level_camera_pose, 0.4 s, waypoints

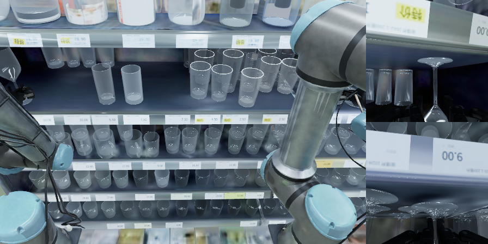R 602 513 839, -16 42 89, -98 0 -17, 9. L -586 483 780, -35 17 92, -93 0 -36, 36. Camera 557, 1 62 78, 100 -2 0
R650628460484542589402500483009 L354621445465517592407500464036

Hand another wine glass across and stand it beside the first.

R645627448474542587404500472000 L368620440495517598400500495037
